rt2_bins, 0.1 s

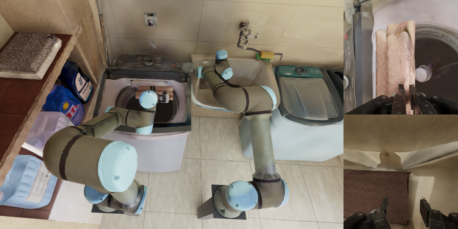R 842 -348 -67, 0 -16 -99, -1 99 -16, 50. L 520 116 178, 62 2 -78, -78 -3 -63, 10. Camera -138 5 1059, 53 0 -85, 4 -100 2

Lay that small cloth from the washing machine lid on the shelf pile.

0 128 128 128 128 128 128 110 130 128 131 128 120 128 254
